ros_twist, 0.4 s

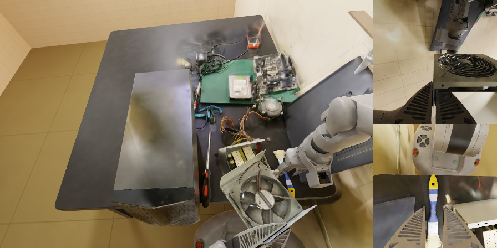R 539 -85 19, 3 7 -100, -13 99 7, 41. L 314 42 295, 56 -78 29, 81 59 0, 4. Camera 258 188 768, 54 14 -83, 10 -99 -10

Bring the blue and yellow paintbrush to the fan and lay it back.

right_twist: {linear: {x: 0.002, y: 0.001, z: -0.005}, angular: {x: 0.00, y: 0.01, z: 0.00}}
right_gripper: {position: 0.035}
left_twist: {linear: {x: 0.000, y: 0.000, z: 0.000}, angular: {x: 0.00, y: 0.00, z: 0.00}}
left_gripper: {position: 0.000}
